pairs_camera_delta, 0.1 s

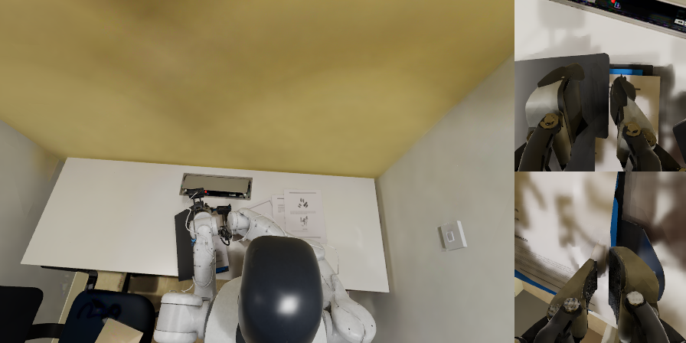R -168 319 1294, -41 44 80, 89 1 45, 8. L -266 169 1247, -23 -22 95, 97 -15 21, 20. Camera 1362, 0 -43 -90

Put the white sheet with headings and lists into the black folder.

R: position x=-10 y=+5 z=+8 rotation rx=+0.8 ry=-0.7 rz=+0.2 grip=-6 | L: position x=+0 y=+0 z=+0 rotation rx=-0.1 ry=-0.1 rz=+0.0 grip=-3
